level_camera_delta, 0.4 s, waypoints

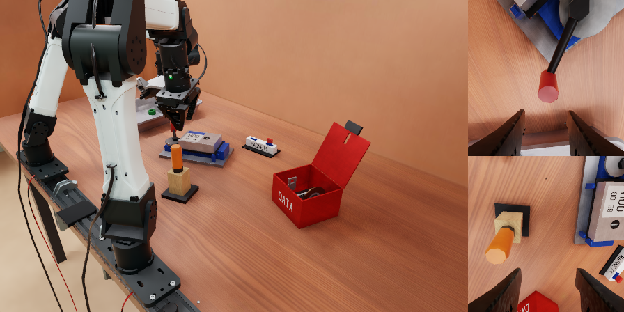R -123 338 767, 3 99 15, 29 -15 94, 49. L -201 425 1023, -1 100 1, -84 0 -54, 35. Camera 521, 0 50 87, 100 0 0

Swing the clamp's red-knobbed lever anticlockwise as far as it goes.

R490510468503497499499 L507504487498499499499
